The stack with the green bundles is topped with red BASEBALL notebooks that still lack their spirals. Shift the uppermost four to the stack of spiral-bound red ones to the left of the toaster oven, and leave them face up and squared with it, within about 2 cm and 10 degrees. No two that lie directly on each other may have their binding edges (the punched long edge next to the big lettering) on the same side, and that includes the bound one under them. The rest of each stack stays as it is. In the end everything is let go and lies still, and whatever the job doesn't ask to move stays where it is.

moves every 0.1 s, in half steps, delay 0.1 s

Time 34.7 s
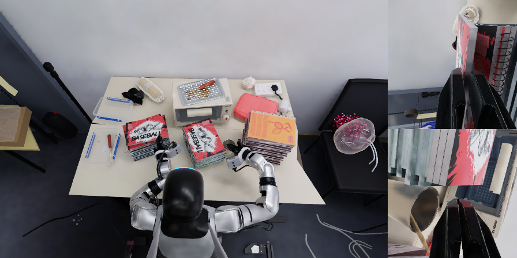C559 R533731364438546564469411534000e563711292 L454725374480517597505599484005e438732303

L492500510504486504495
L494502508504486504495
L494504508504486504495
L496504504502490502495
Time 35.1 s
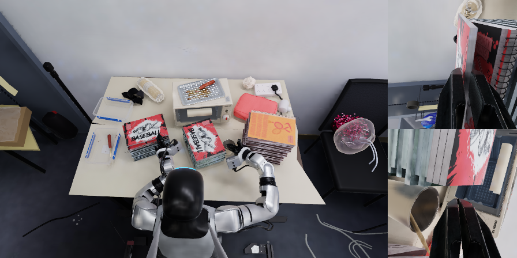C559 R533731364438546564469411534000e563711292 L454726377473515595505599485005e442733305

L496502500502494502495
hold
hold
hold
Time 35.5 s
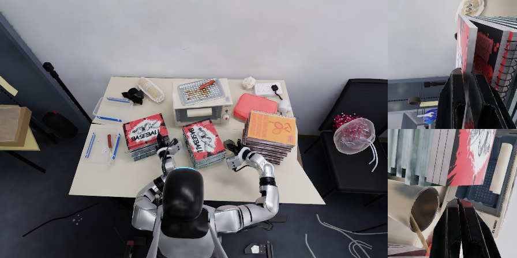C559 R533731364438546564469411534000e563711292 L454727377471515595504599486005e443733305

hold
hold
hold
hold
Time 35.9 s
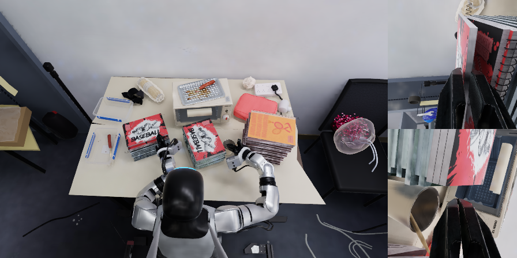C559 R533731364438546564469411534000e563711292 L453727377470514594504599486005e443733305

hold
hold
hold
L500500502488506497514
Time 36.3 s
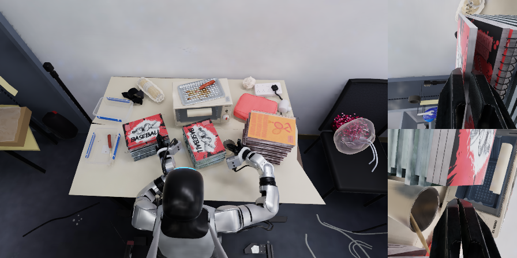C559 R533731364438546564469411534000e563711292 L453727377470514594504599486005e443732305

L500500502476510493513
L504494504470516491509
L508494506469518489500
L510494502473518489500
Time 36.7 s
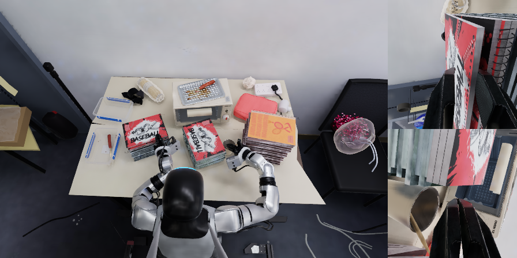C559 R533731364438546564469411534000e563711292 L452728376476533591508594468017e439730307

L514494497478518491500
L521494487486520495500
L527494481494520496500
L531494475500520498500
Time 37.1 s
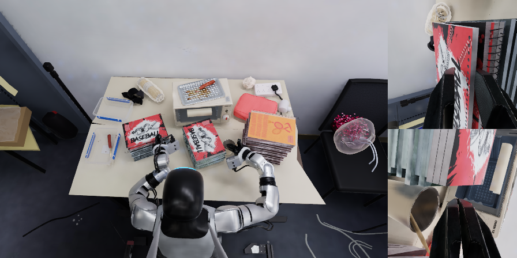C559 R533731364438546564469411534000e563711292 L454729374486544589508590457017e436728307

L531494473502520500500
L537490474510528500500
L541488478516536497500
L547490478520542495500
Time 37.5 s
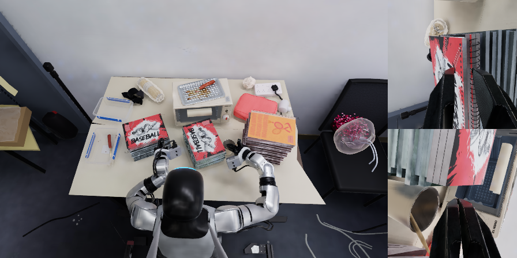C559 R533731364438546564469411534000e563711292 L459729369499542591502591458017e433729303

L549486480522544493500
L547484480522542491500
L549482480522542491500
L553486476524542491500
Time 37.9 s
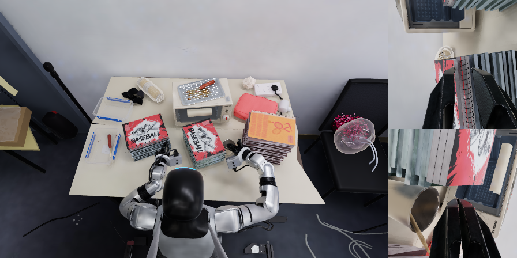C559 R533731364438546564469411534000e563711292 L466730365522532592497595468017e427730295

L557488473524542491500
L565494471526538491500
L567498471526532491500
L557506475520524493500
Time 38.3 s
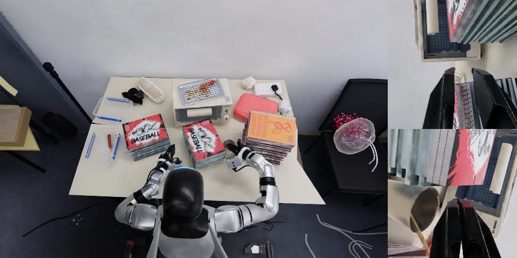C559 R533731364438546564469411534000e563711292 L477730360544517588496598483017e425731290

L547504478518518495500
L539504480516514495500
L535504482512512495500
L529504485510510496500
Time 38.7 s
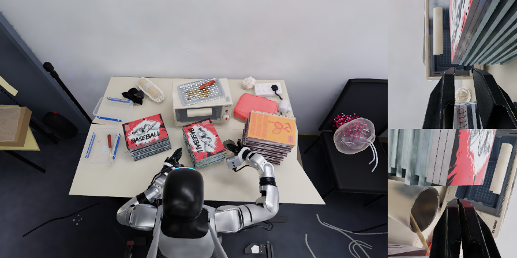C559 R533731364438546564469411534000e563711292 L482732358550510586497599490017e427732289

L525502487510510496500
L521500487508508496500
L522500489508508496500
L522500489506508496500
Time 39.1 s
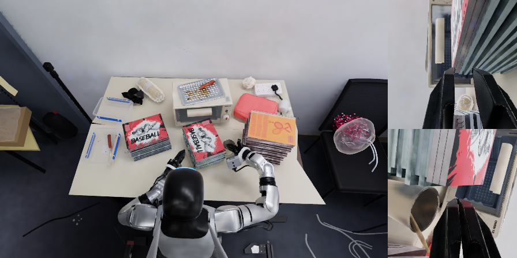C559 R533731364438546564469411534000e563711292 L485732357553506585498600495017e428733288

L520502489506508498500
L516498491506506498500
L512496493504504498500
L508494494
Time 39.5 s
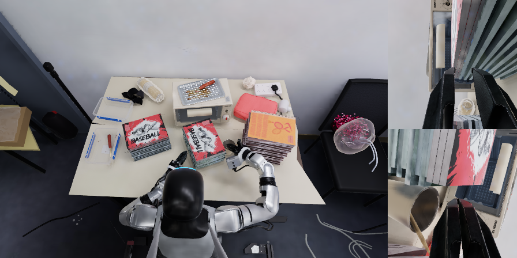C559 R533731364438546564469411534000e563711292 L487733356554504584497600497017e429733288

L506492496
L506492496
L506494496
L506494496
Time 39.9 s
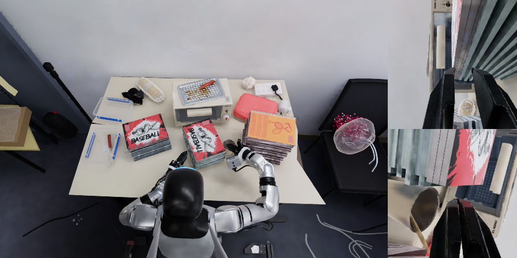C559 R533731364438546564469411534000e563711292 L487733356555504584497600497017e429733288

L504496496
L502496498
hold
hold
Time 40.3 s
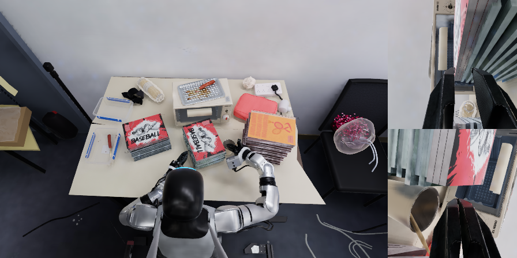C559 R533731364438546564469411534000e563711292 L488732355556503583498600498017e429733288

hold
R496502498 L500500502500500500514
R490506496 L500500502500500500514
R486504495 L500500502500500500508
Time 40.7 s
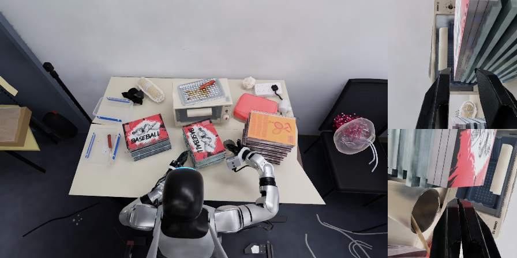C559 R532732364438546563469411534000e563712291 L488732355556503583498600498029e429733288

R486500497
R484496497
R480498495
R474500491
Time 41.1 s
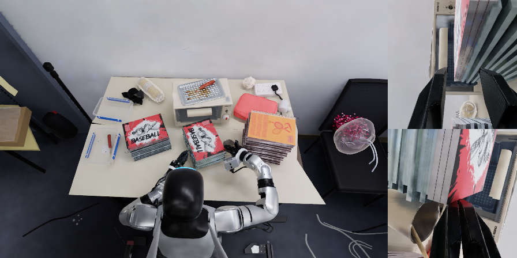C559 R530732363438545564470411534000e563713290 L488732355556503583498600498031e429733288

R465500490
R463500488
R463500488
R463500486
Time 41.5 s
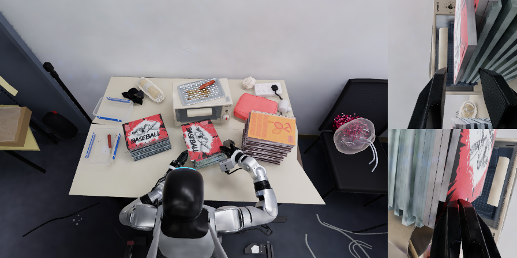C559 R523732361438545564470411534000e562715288 L488732355556503583498600498031e429733288

R465500488
R474500491
R486502495
R496504496
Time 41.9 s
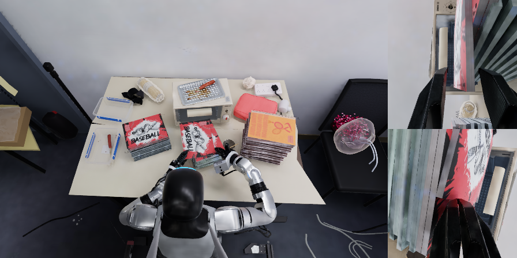C559 R519731360438544565471410533000e562716288 L488732355556503583498600498031e429733288

R500504498
hold
R504496500
R508492502
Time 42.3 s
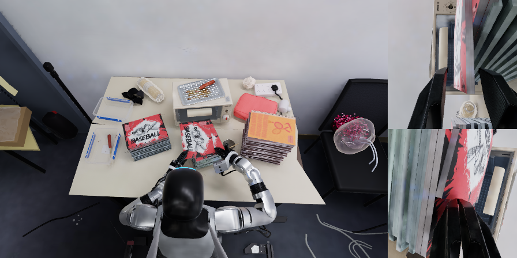C559 R519731360438545564470411534000e562716288 L488732355556503583498600498031e429733288

R512488503
R512482505
R512482505
R510480506
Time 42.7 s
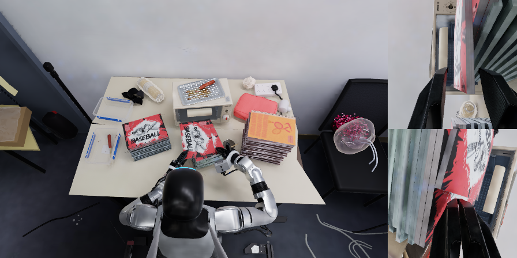C559 R521730360438546564469411534000e562715288 L488732355556503583498600498031e429733288

R508484506
R504490504
R502494504
R502494502
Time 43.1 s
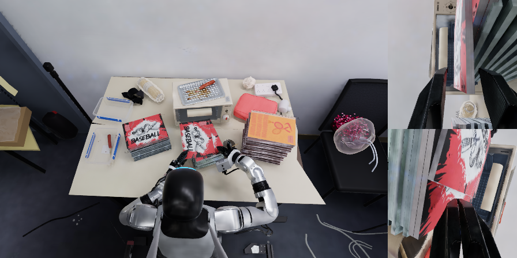C559 R522728360438546564469411534000e563714288 L488732355556503583498600498031e429733288

R502494502
R502494502
R502496502
hold
hold
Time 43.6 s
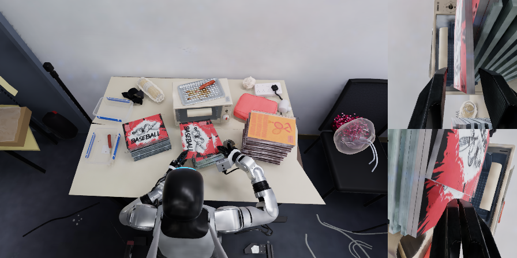C559 R522728360438546564469411534000e563713288 L488732355556503583498600498031e429733288

hold
hold
R505494486502492502540 L500500500500500500469
R511488471504482504540 L500500500500500500469
R514484463506476508540 L500500500500500500483
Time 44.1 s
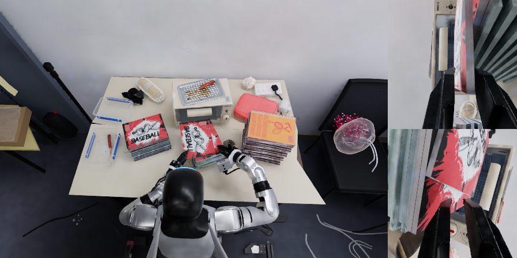C559 R523727358436545562468411532031e564712288 L488732355556501583499600499005e428733288

R512482461506474510531 L500504500498500500495
R506484460507476512517 L485486489498512500495
R500486458507476514506 L471470477498524500495
R488492460509480518500 L462464464498536500495
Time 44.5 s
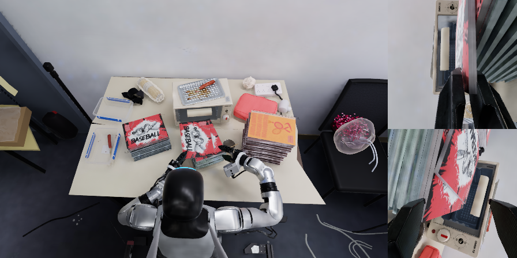C559 R524724352425539553469408523061e565711285 L485731354560504580496600498005e424729288

R480494461511482520500 L464464460500542494495
R472500461511484520500 L462468460502544492495
R466504461511486518500 L460472462502546490495
R460504462511486520500 L454474466502544490495
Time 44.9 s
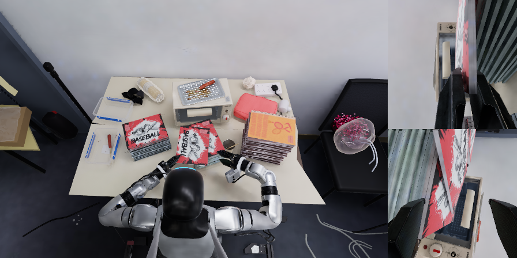C559 R520723346416525548479403514061e564714282 L477728347578506562494600497005e413716287

R460504462511486520500 L452478466502544492495
R462504462513484519500 L450480466502544492495
R462506460511484520500 L448480466502544492495
R460506460511486520500 L446482464502544494495
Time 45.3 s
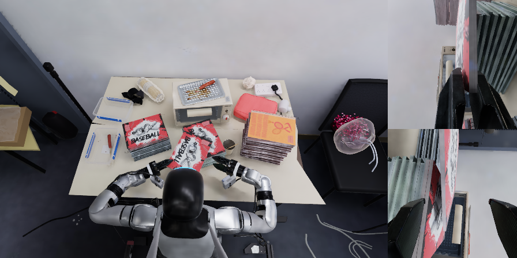C559 R513723340410509542492400505061e560721280 L470725341593503537497600499005e409707289

R460508458511486518500 L444488464498544498495
R457506476506490510500 L459494478496526500495
R456506494502494502500 L476498491496510500495
R468506499 L490494498
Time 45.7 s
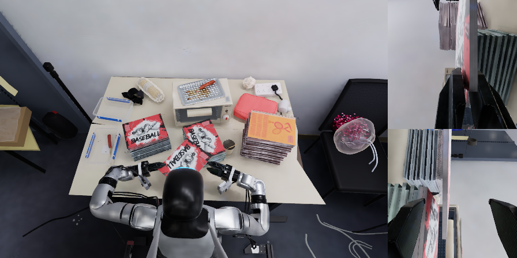C559 R507723336407500537500400499061e556726279 L464725336598504518496600499005e410705292

R470508503 L492490504
R470508503 L494488506502496496495
R466508506 L494488506
R476508501 L494490506
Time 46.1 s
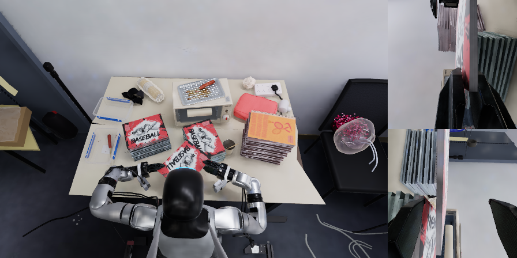C559 R503723338407500537500400499061e555727280 L463725335598504518496600498005e410705292

R480508499 L496490506
R480506499 L496496504
R476506499 L498498502
R476506499
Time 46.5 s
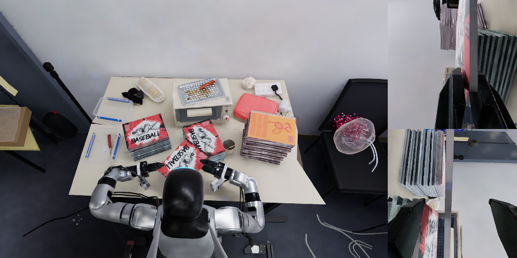C559 R500723339407500538500400500061e553728282 L463724336598502519498600499005e410705292

R476506499
R480506499
R486506497
R490506494
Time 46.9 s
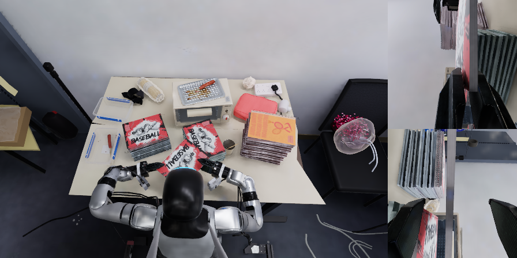C559 R498723340407500538500400500061e552729282 L463724336598502519498600499005e410705292

R490506494
R492504494
R492504494
R494502494
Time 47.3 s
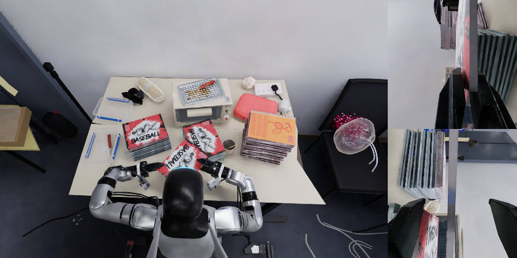C559 R498723339407500537500400500061e552729282 L463724336598502519498600499005e410705292

R496502496
R498502498
hold
hold
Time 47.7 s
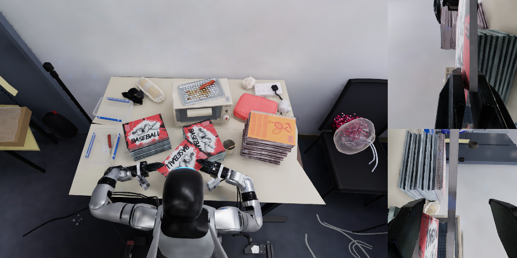C559 R497723339407501536499400500061e552729282 L463724336598502519498600499005e410705292

hold
R502504494500500502460
R504508490500500500460
R505506488500500502460
R506500492502500500472
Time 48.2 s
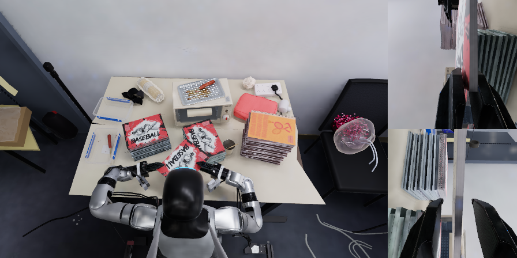C559 R498725338407501537499400501014e552730281 L463724336598502519498600499005e410705292

R504498496502500500486
R502502498500500498495
R502502500500500498495
R502502500500500498495
hold
L496500500500500500527
L490500498500500500527
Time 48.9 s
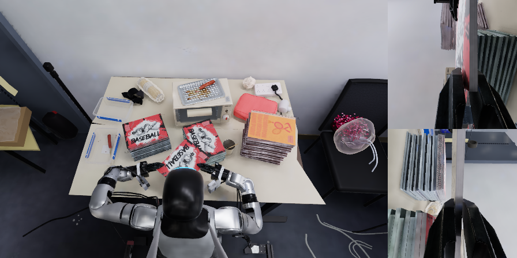C559 R498725337407500537500400501005e552730280 L463724336598502519499600499012e410704292

L462500494500500500519
R500494500 L437506487
R500496500 L427508483
R487488515498502500495 L436518497498486502500
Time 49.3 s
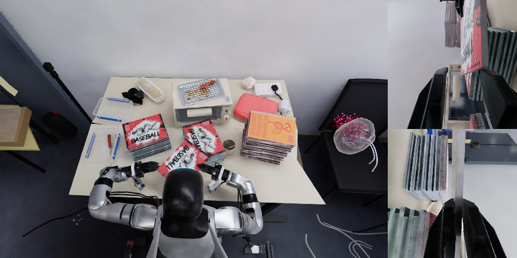C559 R498725337407502537499400501005e552729281 L454722335598499520501600501031e409704290

R471478527494506498495 L444526511500472500500
R461468534490508500495 L449526522504460498500
R459466532490508500495 L451520528508456494500
R454464540488508499495 L457520526506460494500
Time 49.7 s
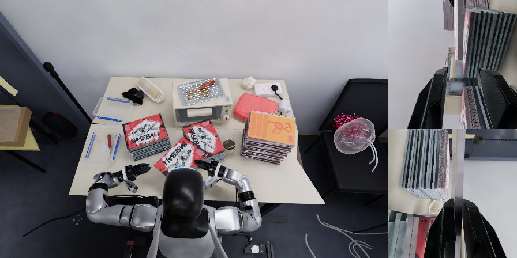C559 R493722342409506541496400505005e550730285 L445727337592497539503600501031e408704287

R446462546486510499495 L463518526506464496500
R448464544486510499495 L469516519504470498500
R446472542486512497495 L467518520504470496500
R440478545488514495495 L465520520504468496500
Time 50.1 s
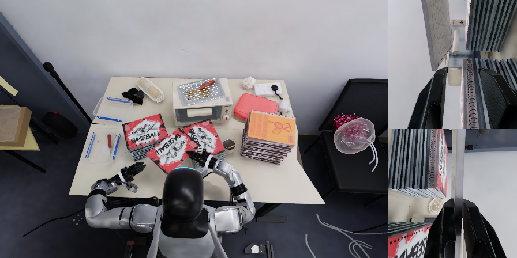C559 R484716351412511546495401514005e545730294 L439729341582492556505600506031e408706283

R446482540492514494495 L467520518502470496500
R444494541496516492495 L467520516500470496500
R438500543498520492495 L467522518502468496500
R438502541500520494495 L469522515500470496500e507528480
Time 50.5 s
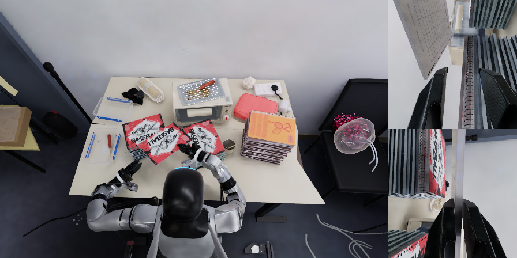C559 R474714358416515553495402519005e536730302 L433732344570488570508599509031e409709280

R438508541502520494495 L469522515500470498500
R434508541504520494495 L465520516500470498500
R436506539506520494495 L467520516502472498500
R436510539506520492495 L480516509500482498500
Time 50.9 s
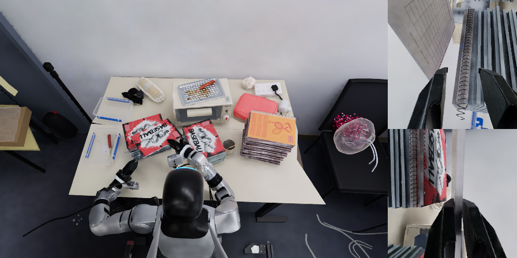C559 R462716364423518562495402521005e525729307 L427734347556484581508599513031e410713278

R438512539506520494495 L492512502498492500500
R444510537506518494495 L498508498
R463506524508512496495 L502510496
R471504519508510496495 L502510496
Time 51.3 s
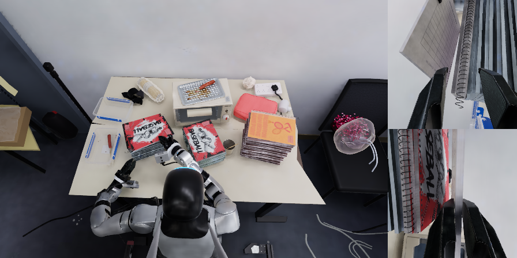C559 R453719370431520569494403522005e515727309 L426734348553484583508599514031e411714277

R471502517508506498495 L504510496
R469498515508506498495 L504508496
R472498511508504498495 L504508496
R476496509508504498495 L504504498
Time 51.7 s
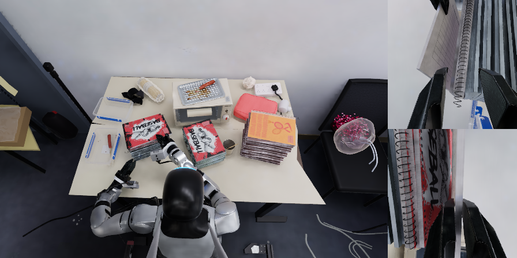C559 R450722373434520573495403522005e511725310 L426735347553485584508599513031e411714277

R478498507508502498495 L502504498
R480498505506502496495
R480498505504500496495
R478500505504500496495
